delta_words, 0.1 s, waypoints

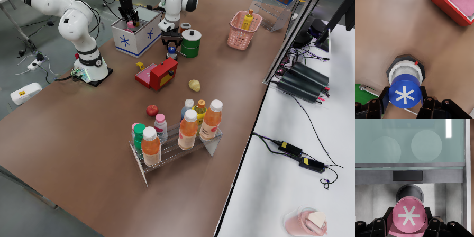R -275 690 1280, 8 99 9, 88 -3 -47, 52. L 1 792 1164, 0 100 9, -100 0 3, 52. Camera 877, 4 81 59, 100 -5 0

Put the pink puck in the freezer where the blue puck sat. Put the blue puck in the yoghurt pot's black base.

R right 5 down 22 away 8 tipaway 3 ccw 1 close 40 L down 1 near 6 tipaway 1 close 41
